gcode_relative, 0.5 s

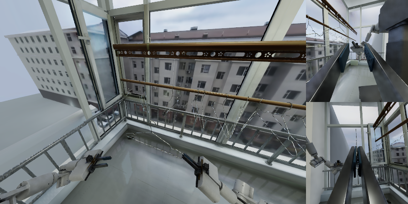R 357 -169 25, 41 77 49, 89 -45 -5, 3. L 364 246 -26, -10 -93 35, -99 11 0, 29. Base. Camera 49 -1 509, 88 0 -47, 0 -100 0

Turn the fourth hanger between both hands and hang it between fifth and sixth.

T1 G91 G1 X-50.0 Y-27.4 Z4.6 A1.0 B-1.6 C19.5 S0.0
T2 G91 G1 X0.0 Y0.0 Z0.0 A0.0 B0.0 C0.0 S28.5
